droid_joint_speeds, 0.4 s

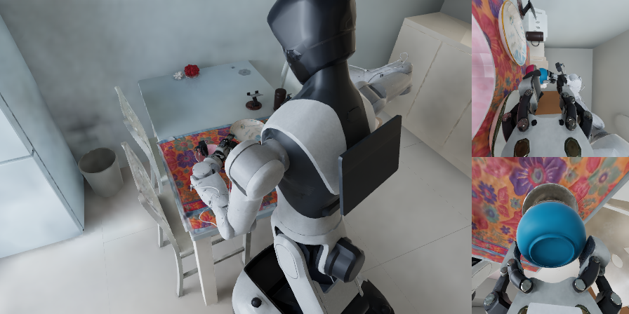R joints -60 0 48 -117 -9 15 65, 321 -403 120, 15 0 -99, 25 -97 4, 115. L joints 73 -89 -74 -71 -10 -12 -55, 440 -50 146, 37 -93 5, 4 7 100, 30. Camera -378 630 1054, 55 -47 -69, -65 -76 0

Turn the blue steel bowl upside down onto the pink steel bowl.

[0.03, -0.17, 0.01, 0.13, -0.11, -0.05, 0.04, 0.38, 0.00, 0.00, 0.00, 0.00, 0.00, 0.00, 0.00, 0.75]
